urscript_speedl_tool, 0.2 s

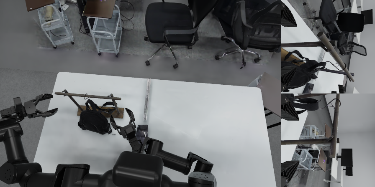R -118 1102 322, -44 16 88, 89 1 45, 84. L -494 1084 373, 81 39 44, 48 -1 -88, 83. Camera 1404, 1 93 37, 100 -1 0

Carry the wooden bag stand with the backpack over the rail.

halt
